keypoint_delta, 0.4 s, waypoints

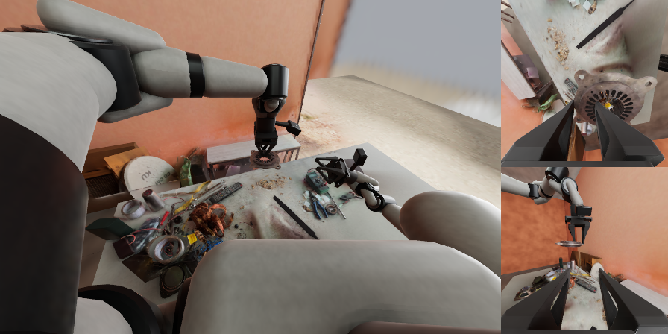R 253 386 390, -93 -29 21, 21 4 98, 46. L 50 343 412, 2 100 -1, 3 -2 -100, 33. Base. Camera 691, 0 72 70, 100 -1 0

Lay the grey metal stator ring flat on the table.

R554499511486607466498597530 L473590497492501538496499474 B500500500
